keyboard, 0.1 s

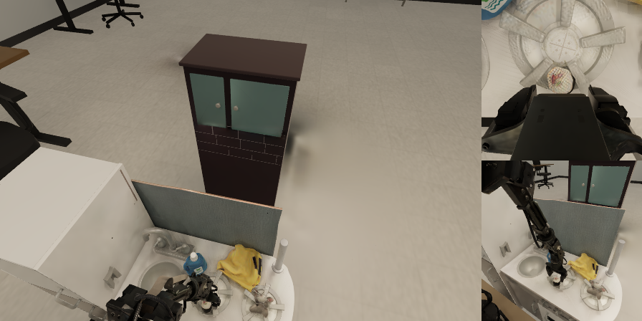R -107 837 193, 1 100 -1, 97 -1 -24, 52. Camera 902, 0 73 68, 100 0 0

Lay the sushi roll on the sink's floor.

> w1
